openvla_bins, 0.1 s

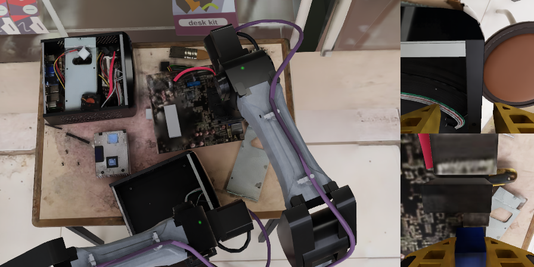R 65 -43 962, -1 18 98, 99 -16 4, 17. L -13 211 990, -1 23 97, 40 89 -20, 40. Camera 1052, 0 -27 -96

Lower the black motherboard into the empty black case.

128 128 128 128 128 128 0 128 126 120 128 128 128 111
